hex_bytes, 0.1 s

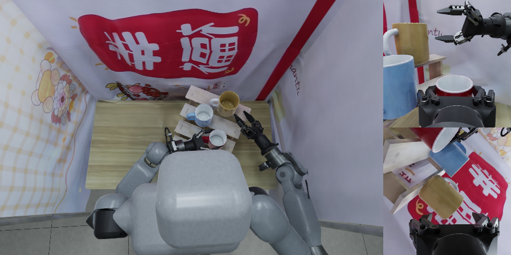R 199 951 354, -57 -1 82, -58 -70 -41, 89. L 124 1082 284, 92 21 31, 32 0 -95, 77. Camera 1331, 0 96 30, 100 0 0

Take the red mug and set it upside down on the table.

8F88587E377785A7D80008898117B87DE81A7D34AC
